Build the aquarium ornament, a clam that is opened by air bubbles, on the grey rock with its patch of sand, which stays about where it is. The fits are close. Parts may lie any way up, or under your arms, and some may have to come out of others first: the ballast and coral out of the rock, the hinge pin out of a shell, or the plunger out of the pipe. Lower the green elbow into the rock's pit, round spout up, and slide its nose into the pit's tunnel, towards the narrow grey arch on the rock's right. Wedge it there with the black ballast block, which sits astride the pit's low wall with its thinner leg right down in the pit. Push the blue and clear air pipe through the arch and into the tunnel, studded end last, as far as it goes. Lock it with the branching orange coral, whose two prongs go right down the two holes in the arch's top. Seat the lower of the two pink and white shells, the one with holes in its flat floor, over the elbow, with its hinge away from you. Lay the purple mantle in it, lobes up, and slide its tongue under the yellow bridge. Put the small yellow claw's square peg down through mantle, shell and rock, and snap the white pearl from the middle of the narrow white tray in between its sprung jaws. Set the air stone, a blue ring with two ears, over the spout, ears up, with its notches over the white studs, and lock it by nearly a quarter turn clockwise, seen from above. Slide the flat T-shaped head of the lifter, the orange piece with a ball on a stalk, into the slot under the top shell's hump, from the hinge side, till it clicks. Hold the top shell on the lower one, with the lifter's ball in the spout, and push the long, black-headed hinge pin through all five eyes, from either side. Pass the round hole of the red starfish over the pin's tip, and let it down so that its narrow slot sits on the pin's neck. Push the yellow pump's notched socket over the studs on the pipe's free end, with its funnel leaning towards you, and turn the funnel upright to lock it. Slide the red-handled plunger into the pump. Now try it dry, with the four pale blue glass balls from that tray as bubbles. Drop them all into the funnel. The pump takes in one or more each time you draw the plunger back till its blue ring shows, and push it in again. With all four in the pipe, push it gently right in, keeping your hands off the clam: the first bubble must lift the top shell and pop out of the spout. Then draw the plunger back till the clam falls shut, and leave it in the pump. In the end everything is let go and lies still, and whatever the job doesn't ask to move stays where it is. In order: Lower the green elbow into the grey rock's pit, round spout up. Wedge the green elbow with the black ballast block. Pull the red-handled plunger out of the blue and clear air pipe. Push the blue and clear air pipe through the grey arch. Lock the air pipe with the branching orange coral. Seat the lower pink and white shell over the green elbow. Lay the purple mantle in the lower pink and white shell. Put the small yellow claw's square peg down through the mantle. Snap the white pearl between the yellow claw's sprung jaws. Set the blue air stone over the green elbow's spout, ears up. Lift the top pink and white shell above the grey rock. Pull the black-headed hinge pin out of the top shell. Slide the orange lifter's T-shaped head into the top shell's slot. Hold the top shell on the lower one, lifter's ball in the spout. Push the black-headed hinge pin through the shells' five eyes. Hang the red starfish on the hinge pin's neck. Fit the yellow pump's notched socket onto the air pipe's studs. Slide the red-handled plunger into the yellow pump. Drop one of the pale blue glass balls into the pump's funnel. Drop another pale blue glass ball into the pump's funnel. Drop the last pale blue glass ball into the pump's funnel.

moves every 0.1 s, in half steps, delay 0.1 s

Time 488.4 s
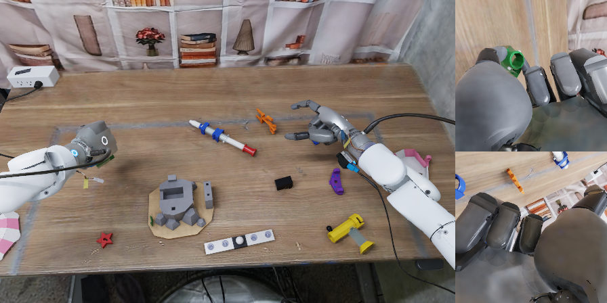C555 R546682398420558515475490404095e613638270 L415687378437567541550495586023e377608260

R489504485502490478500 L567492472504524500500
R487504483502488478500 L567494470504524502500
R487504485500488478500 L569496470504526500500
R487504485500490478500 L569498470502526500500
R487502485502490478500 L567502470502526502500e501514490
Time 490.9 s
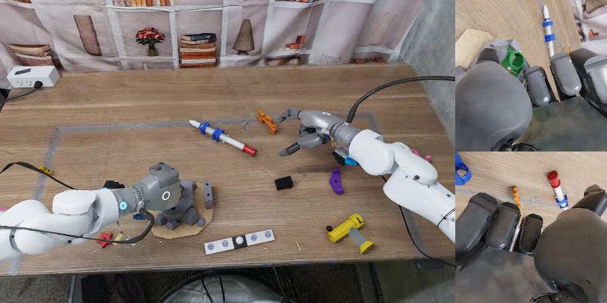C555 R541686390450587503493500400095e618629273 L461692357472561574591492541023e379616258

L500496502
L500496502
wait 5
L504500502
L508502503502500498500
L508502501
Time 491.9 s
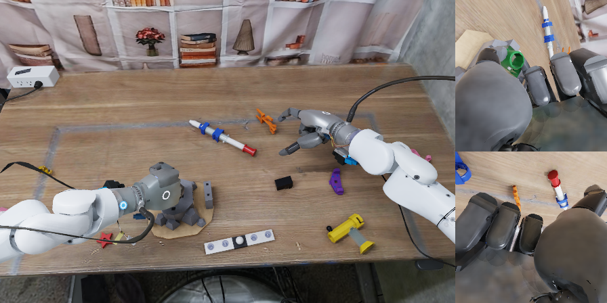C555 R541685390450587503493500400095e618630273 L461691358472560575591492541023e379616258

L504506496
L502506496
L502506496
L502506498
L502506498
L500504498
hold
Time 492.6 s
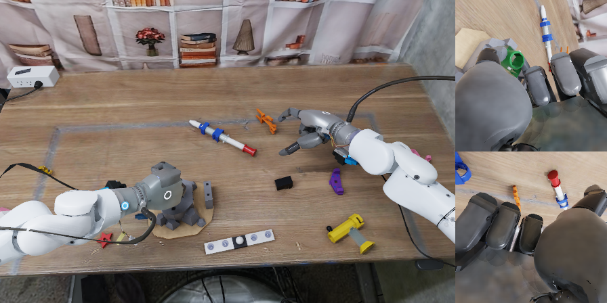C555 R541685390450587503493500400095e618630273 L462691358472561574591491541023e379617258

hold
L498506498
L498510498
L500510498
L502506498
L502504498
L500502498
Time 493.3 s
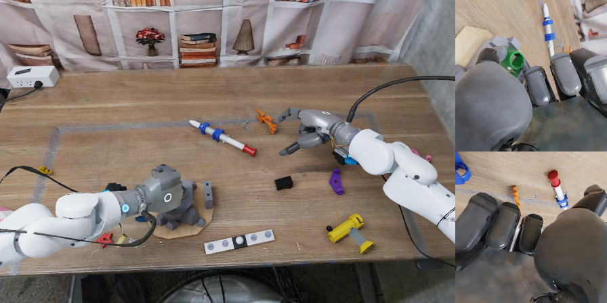C555 R541685390450587503493500400095e618630273 L462693357472561574591491541023e379618258

L500500498498500500500
L500500500496500500500
L500502500494500499500
L502502502492502499500e506514503
L502504502492502499500e506514503
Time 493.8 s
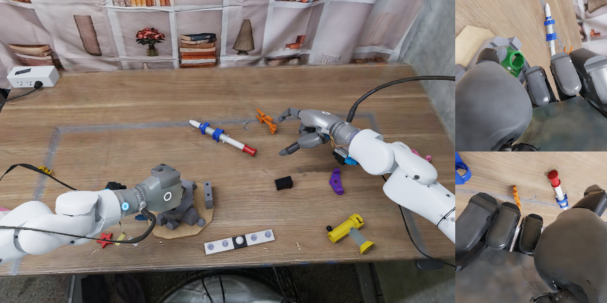C555 R541685390450587503493500400095e618630273 L462694358472563572591493541023e379618258

L500502502492500497500
L500504502492500499500
L500504504492500499500
L502506504490500499500
L502506504488500499500
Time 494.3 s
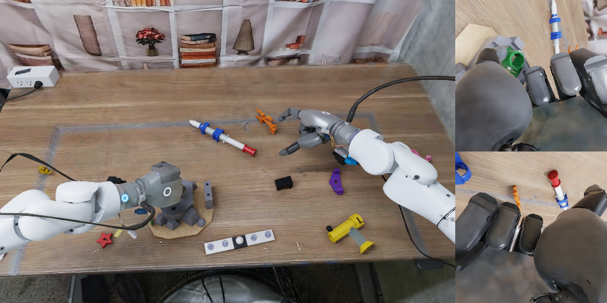C555 R541685390450587503493500400095e618630273 L461695358473568568591494542023e380620260

L502504504494502499500
hold
hold
hold
hold
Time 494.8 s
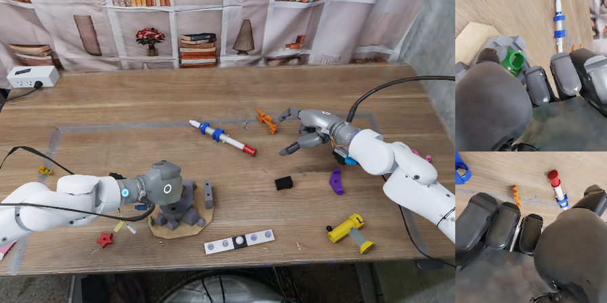C555 R541685390450587503493500400095e618630273 L462695359474571566591495542023e381621262

L500510500498500500500
L500520500
L500520500
L498518500
L500516500
L500516500498498498500
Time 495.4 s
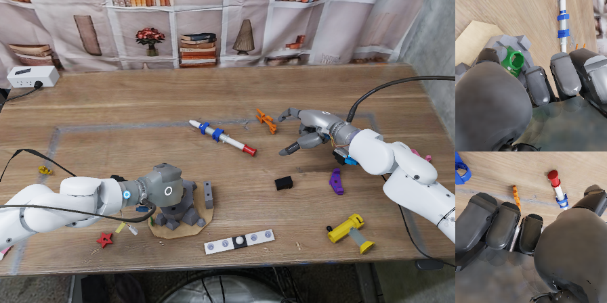C555 R541685390450587503493500400095e618630273 L462699359474571565591496541023e382622262

L500512500
L500512500
L502512500
L500512498
L500506498
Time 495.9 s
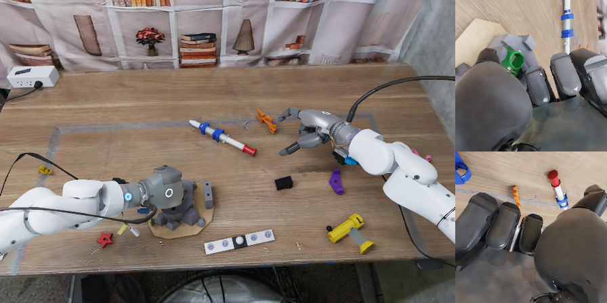C555 R541685390450587503493500400095e618630273 L462702359474572564591495542023e383624263

L500504498
L498504498
L498504498
L498504498
L498504498
L498504498
L498504498
L498504498
L498504498
L498504498
L498504498
L498504498
L504504498
L508504501
L512504501
L512504499500502502500
L514504499
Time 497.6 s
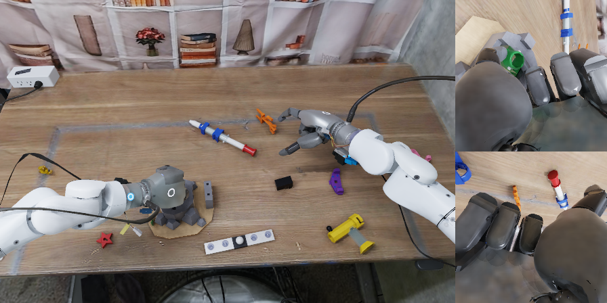C555 R541685390450587503493500400095e618630273 L463702360474572565591495542023e383624263

L516504497
L510504497
L502504496
L502504496
L502504496
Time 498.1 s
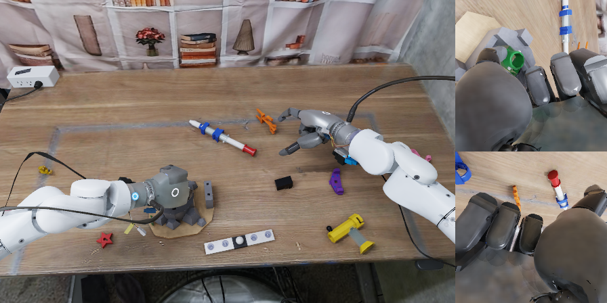C555 R541685390450587503493500400095e618630273 L465702360474571565591496542023e384625264

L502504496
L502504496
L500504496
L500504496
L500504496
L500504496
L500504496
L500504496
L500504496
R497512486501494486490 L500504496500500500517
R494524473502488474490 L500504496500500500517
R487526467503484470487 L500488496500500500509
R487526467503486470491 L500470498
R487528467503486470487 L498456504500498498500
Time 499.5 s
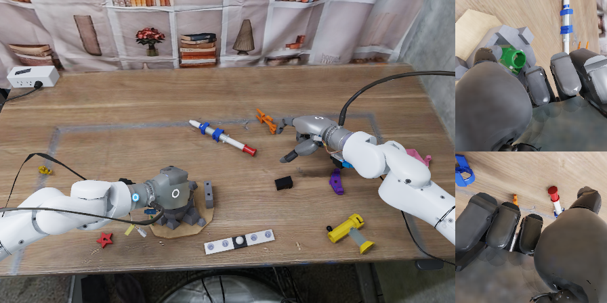C555 R541690386466594502501502400077e618628274 L465702358474572564591496542035e384625264

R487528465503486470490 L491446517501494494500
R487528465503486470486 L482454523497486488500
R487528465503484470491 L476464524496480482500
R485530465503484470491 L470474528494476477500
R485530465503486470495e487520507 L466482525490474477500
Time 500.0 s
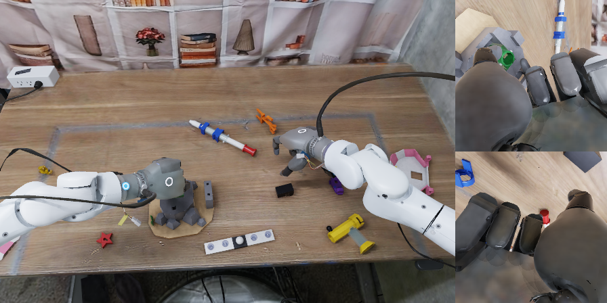C555 R539699377497600503515503401051e618628276 L463694360477580556584487553035e382621262

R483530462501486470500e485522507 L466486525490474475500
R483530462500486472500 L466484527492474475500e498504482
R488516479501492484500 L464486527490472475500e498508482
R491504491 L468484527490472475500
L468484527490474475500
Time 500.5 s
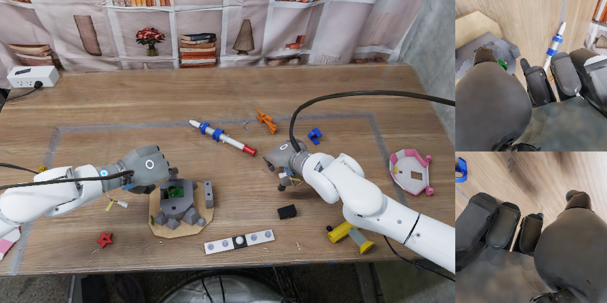C555 R537704371515599504524500403049e615632278 L457693363485589542567478571035e381621258

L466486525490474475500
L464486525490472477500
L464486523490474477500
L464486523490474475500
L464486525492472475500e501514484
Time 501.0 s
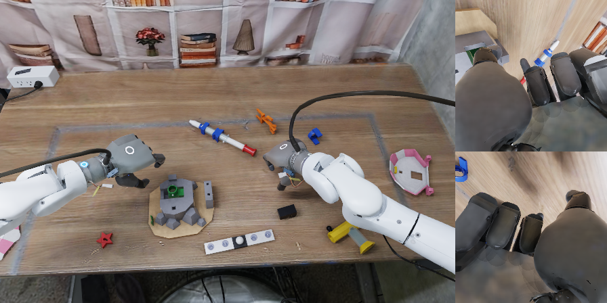C555 R537704371515599504524501403049e615632278 L451691367501596528541475587035e380621255

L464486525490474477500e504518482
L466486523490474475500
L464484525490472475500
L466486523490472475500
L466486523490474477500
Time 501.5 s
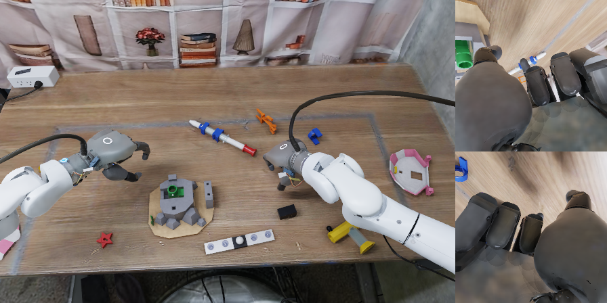C555 R537704371515599505524501403049e615632278 L445689371516597519517478596035e381624252

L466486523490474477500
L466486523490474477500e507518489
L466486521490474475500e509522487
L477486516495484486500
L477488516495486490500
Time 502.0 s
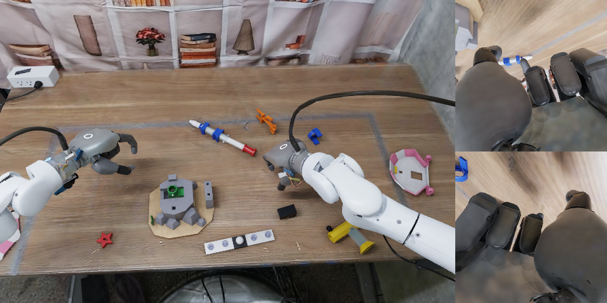C555 R537704371515599505524501403049e615632278 L438688374534593514492488599035e382627250

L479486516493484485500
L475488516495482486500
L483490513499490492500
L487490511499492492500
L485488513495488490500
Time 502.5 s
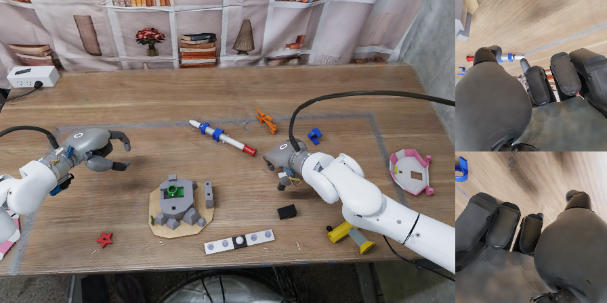C555 R537704371515599505524501403049e615632278 L436687376542590513482494598035e382628249

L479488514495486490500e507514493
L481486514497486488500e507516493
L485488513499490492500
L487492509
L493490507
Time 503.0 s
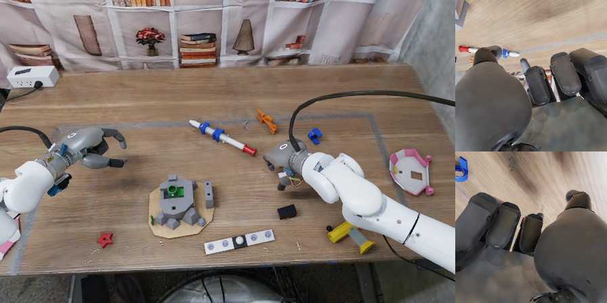C555 R537704371515599505524501403049e615632278 L433687377548587513473501596035e383630248

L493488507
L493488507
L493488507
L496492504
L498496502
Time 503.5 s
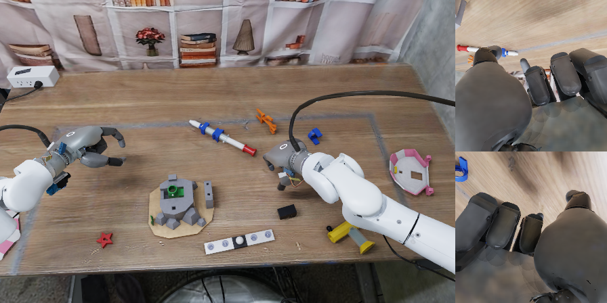C555 R537704371515599505524501403049e615631278 L432686378548587514472500596035e383630248

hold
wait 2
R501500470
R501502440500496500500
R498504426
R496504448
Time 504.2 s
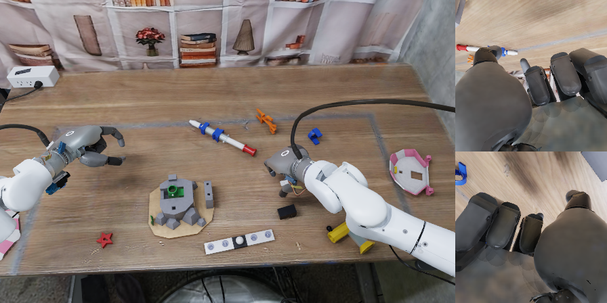C555 R537704364516599505525501403049e618629275 L432685378548587514472500596035e383630248

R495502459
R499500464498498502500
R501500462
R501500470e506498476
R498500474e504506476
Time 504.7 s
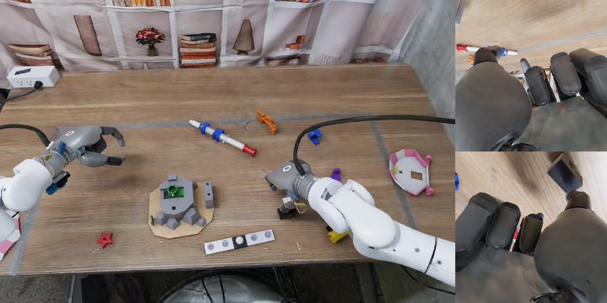C555 R537704354515599504526500403049e621626270 L432685378548587514472500596035e383630248

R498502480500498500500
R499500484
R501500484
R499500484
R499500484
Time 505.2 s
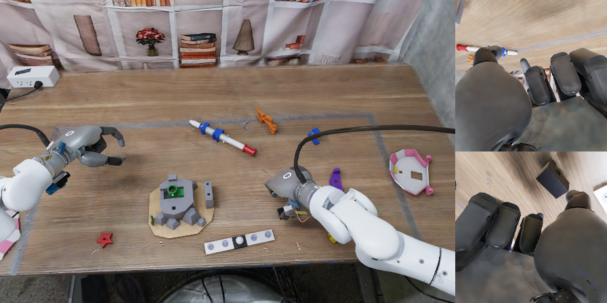C555 R537704350515599504527500404049e622625267 L432685378548587514472500596035e383630248

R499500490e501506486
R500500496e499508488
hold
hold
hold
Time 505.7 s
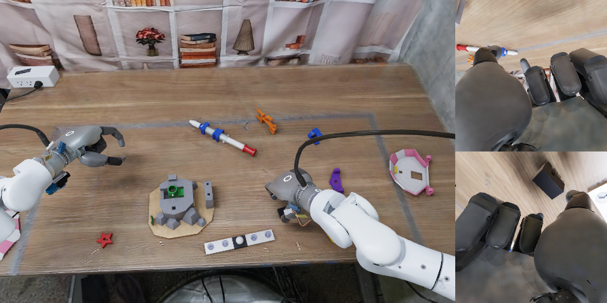C555 R537704348515599505527501404049e622626265 L432685378548587514472500596035e383630248

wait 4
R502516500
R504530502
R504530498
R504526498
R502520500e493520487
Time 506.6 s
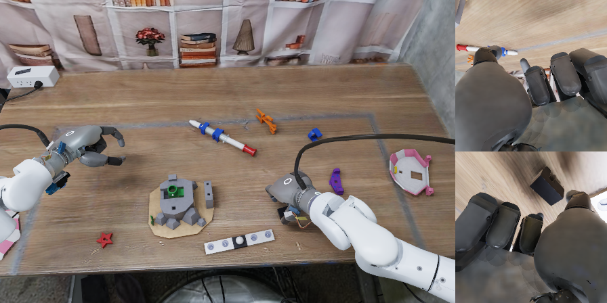C555 R538709349515599505527501404049e621628264 L432685378548587514472500596035e383630248

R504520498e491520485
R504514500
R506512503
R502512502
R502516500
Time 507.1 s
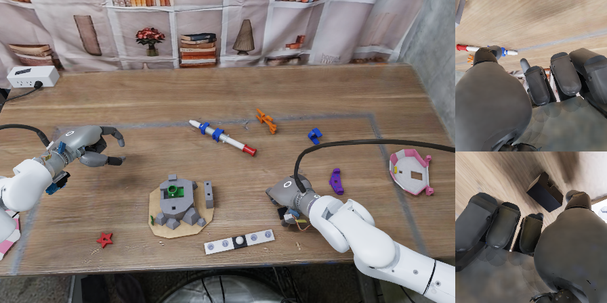C555 R539712349515599505527500404049e620631262 L432685378548587514472500596035e383630248

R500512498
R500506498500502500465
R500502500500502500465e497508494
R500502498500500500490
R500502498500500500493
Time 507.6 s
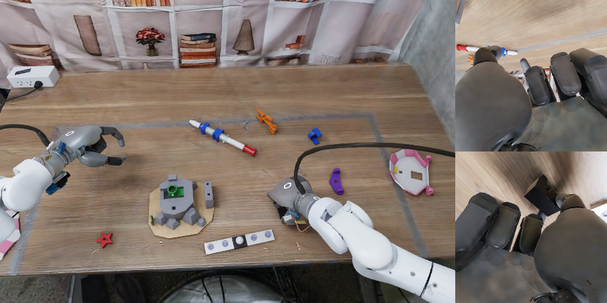C555 R539714349515599504526500403023e620632262 L432685378548587514472500596035e383630248

R500502498500500500493
R500502498500500500493
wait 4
R498476500 L472490498
R498452502 L442482495
R495446512502502502490 L436484497
R488432521504504504490 L440488497
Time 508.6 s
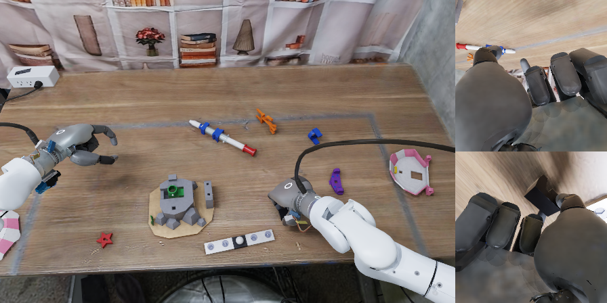C555 R539710347515599502526498403023e620631262 L426683378548586514473500596035e382627247

R486422521504506504490 L440486493
R484416527506504504490e496504506 L436484495
R478418528503506506490e489516509 L460492497e503508492
R472420526503508506490 L486500499e509520493
R467416529503508506490
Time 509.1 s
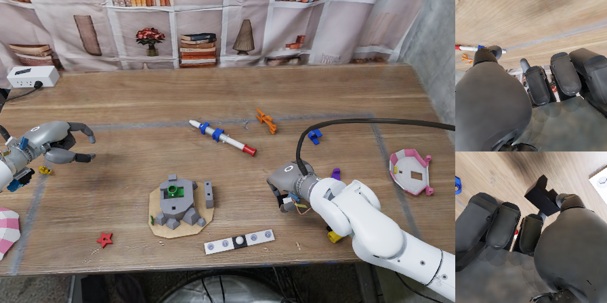C555 R536695350512599500520497402023e620631264 L415680377548587514473500596035e380624246

R478442524503504506490
R472448524503504506490
R462442521501506506490
R449426528503506508490
R468450521503504506490 Le506514497
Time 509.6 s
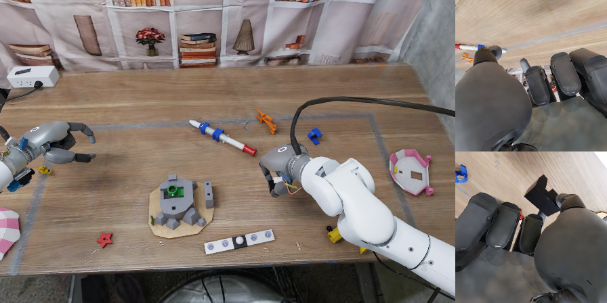C555 R528682354508600498515497401023e614636271 L415680377548587514472500596035e381626245

R462456519503504506490 Le506516497
R450456518499506506490
R434446522501504508490e458504573
R462462519502502504490e483484555
R458470517502502504490
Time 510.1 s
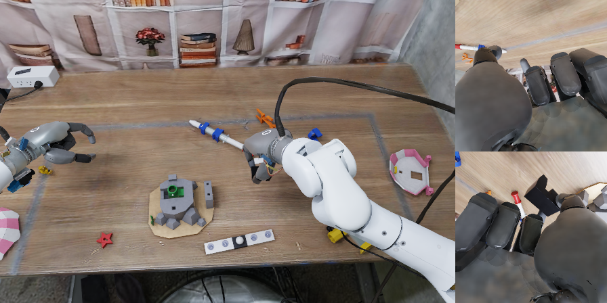C555 R517673357502600497511496401023e605640282 L415680377548587514472500596035e381627245

R443474513499502506490
R425468514501502508490e448496564
R457476512e478478550
R455484510
R439490511502498502490
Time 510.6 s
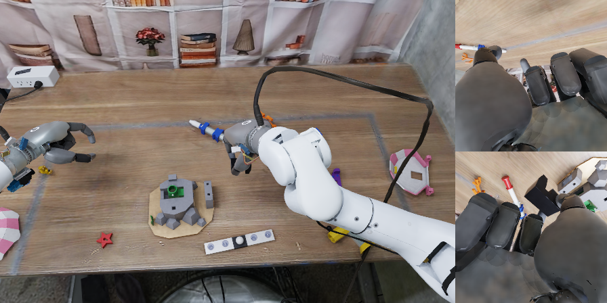C555 R505669359498600496509496400023e597639294 L415680377548587514472500596035e382628245

R421490507499498506490
R457492508e476476542
R455498508e480470542
R443500511504498500490 Le504510498
R422506501504494502490 Le504510498
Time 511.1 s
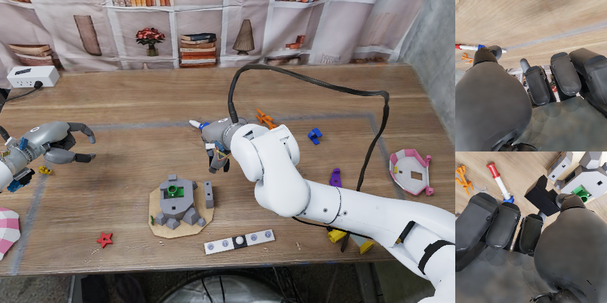C555 R491669360496600494509495401023e588638303 L415680377548587514472500596035e382628245

R457504506
R459508505e476482526
R447516506504500502490e465482529
R430522500504496502490
R458514500
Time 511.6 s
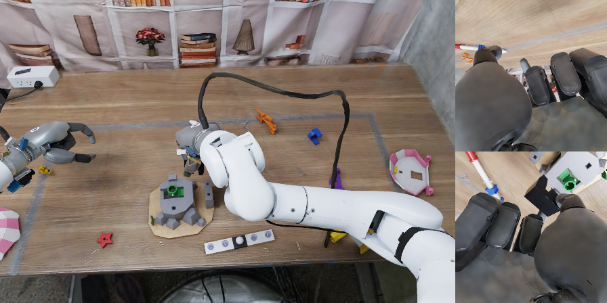C555 R477673359494600495512496401023e577638308 L415680377548587514472500596035e382629245

R464518501504498500490
R453528504506496501490
R438540495504494500490e454510500
R464526497e472500504
R470526499
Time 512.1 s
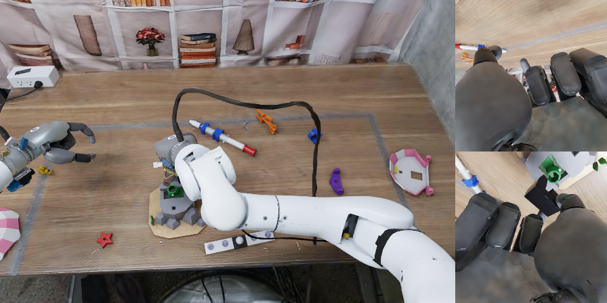C555 R465681357494600496515497401023e568641307 L415680377548587514472500596035e382629245

R461536505506498501490
R456546496506496501490
R474536496
R480528498
R482524502504498500490
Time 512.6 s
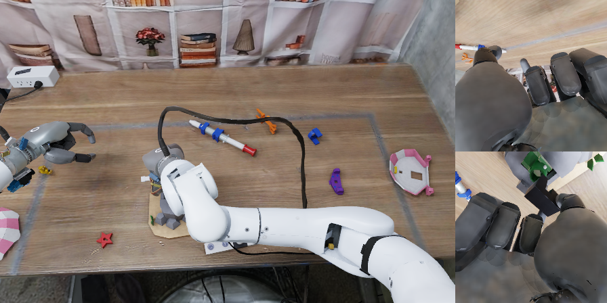C555 R457691356495600499517500401023e562645305 L415680377548587514472500596035e382629245

R482526500
R486520501
R492520499
R494518499
R494512503
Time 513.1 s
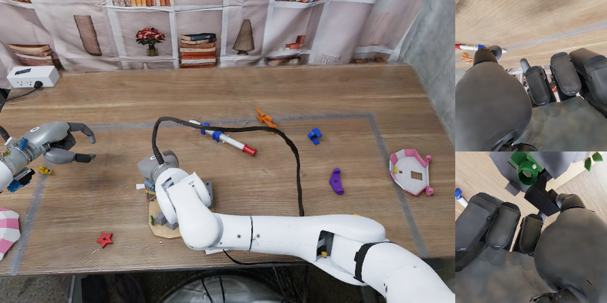C555 R454696356495600500518501402023e559647302 L415680377548587514472500596035e382629245

R494510503502500498490
R494508503
R492506503e495510490
R494500505e497508490
R496496504
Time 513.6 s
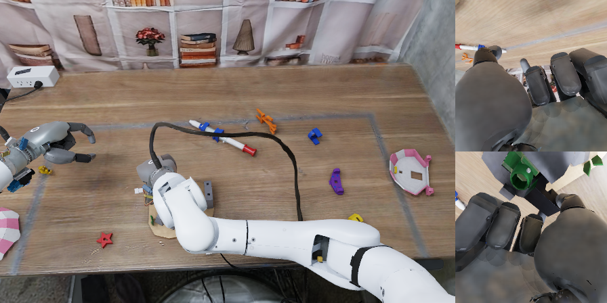C555 R453700355496600500518501402023e557648301 L415680377548587514472500596035e382629245

R496492504
R496492504
R496492504
R496492504
R498492504
R500494504
R500494504
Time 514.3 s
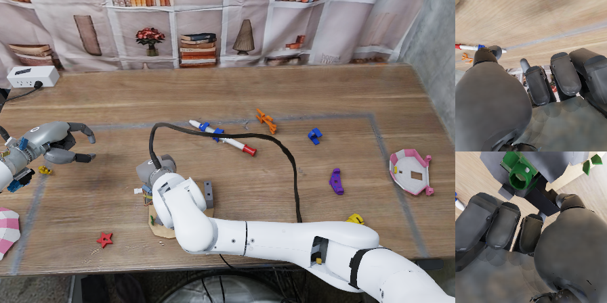C555 R452700355496600500518501402023e557649300 L415680377548587514472500596035e382629245

R500496504
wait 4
R502508502500502502490
R504516502500504502490
R508524501
R508526499498504500490
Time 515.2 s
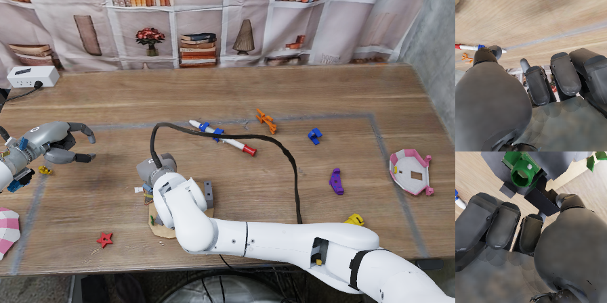C555 R452701357494600501517502401023e557649299 L415680377548587514472500596035e382629245

R504522498
R502522496
R500514496
R500514496
R500516498
